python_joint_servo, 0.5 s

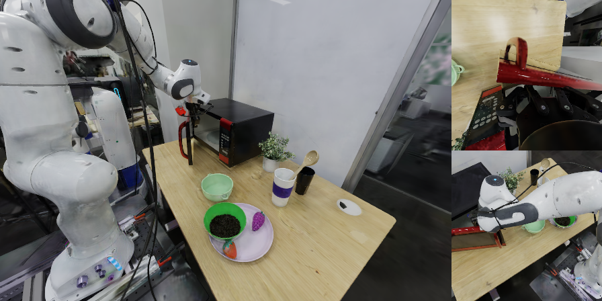R joints 31 7 -4 -122 24 147 24, 555 318 247, 17 34 -92, 26 89 38, 40. Camera 67 -484 606, 58 64 -51, 74 -68 0
arm.servo_j([0.544, 0.122, -0.072, -2.126, 0.412, 2.558, 0.427])
arm.gripper.move(0.040)

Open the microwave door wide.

arm.servo_j([0.621, 0.069, -0.001, -2.221, 0.410, 2.645, 0.468])
